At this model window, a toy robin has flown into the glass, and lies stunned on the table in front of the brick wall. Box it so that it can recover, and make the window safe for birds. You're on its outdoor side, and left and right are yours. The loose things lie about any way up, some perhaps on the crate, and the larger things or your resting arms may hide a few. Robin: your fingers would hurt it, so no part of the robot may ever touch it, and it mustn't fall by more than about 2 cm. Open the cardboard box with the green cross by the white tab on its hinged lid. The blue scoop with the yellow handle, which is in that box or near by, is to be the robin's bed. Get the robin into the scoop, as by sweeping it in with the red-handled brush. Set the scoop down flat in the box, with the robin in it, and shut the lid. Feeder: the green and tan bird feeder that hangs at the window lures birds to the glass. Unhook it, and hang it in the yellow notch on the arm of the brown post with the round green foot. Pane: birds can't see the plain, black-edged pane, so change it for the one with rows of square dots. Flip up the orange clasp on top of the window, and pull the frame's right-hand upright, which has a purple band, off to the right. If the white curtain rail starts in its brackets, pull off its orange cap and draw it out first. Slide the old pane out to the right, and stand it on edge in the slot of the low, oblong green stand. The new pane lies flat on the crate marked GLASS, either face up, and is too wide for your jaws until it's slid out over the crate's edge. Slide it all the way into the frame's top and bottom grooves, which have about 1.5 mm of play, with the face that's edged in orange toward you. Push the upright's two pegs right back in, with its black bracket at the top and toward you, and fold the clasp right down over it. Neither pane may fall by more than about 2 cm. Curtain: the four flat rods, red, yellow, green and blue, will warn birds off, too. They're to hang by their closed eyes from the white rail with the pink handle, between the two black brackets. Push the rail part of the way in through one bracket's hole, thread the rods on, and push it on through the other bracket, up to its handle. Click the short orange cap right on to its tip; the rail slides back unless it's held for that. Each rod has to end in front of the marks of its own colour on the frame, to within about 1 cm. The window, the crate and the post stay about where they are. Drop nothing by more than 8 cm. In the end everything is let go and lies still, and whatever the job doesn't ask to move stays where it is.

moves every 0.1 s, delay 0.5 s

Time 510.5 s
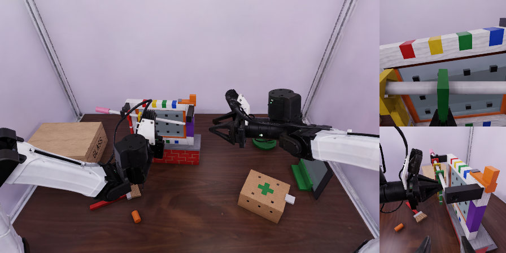C540 R515600371408519533534499594033 L471614385510504599598515490007

L498506500
L498505500
L498505500
L498505500
L498505500
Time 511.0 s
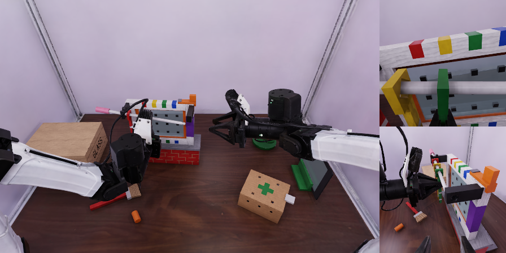C540 R515600371408519533534499594033 L468614385509504600598515491007

L498505500
L498505500
L498505500
L498505500
L498505500
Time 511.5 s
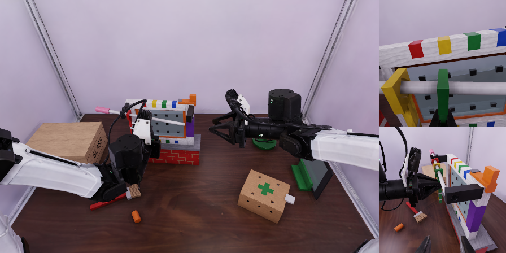C540 R515600371408519533534499594033 L469614385511503599598514488007

L498504500
L498504500
L498504500
L498504500
L498504500
L498504500
L498504501
L498504501
L499504501
L499504501
L499504500
L499504501
L499503500
L499504500
R512506507495505496500 L499501500499499501490
R525512514491510493500 L499499501
R526513515490511493500
R534505520492514494500 L499498500499499500514
R537499521493515494500 L499498501500499500513
R540495523494516495500 L499498501500499500512
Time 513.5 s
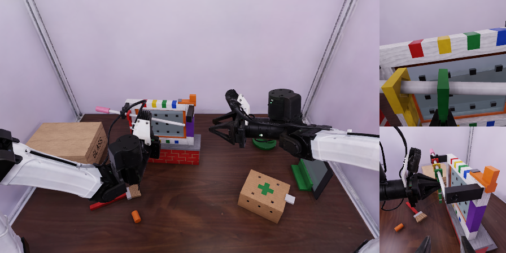C540 R515601371408520533534499594033 L468614385511503599598514488007

R544492524494517495500 L506488500503502495500
R545492522495517495500 L511482499505504493500
R542493519494515495500 L512481499505504493500
R544494517494516495500 L511482499505504493500
R545494515494516495500 L510482500505503493500
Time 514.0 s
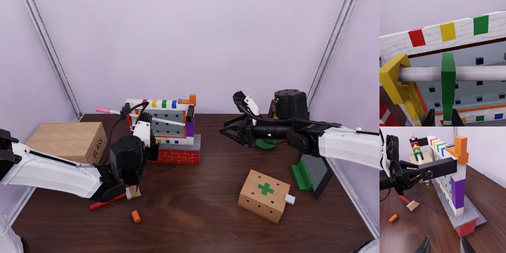C540 R527607377416533543548508587033 L465619386507509599598521492019

R544494513494515495500 L509484500504503494500
R545492511494516495500 L506487492503501495500
R546492510494516495500 L502493484502499497500
R544492508495515495500 L498497479501497499500
R546493508494516495500 L493498478500497500500
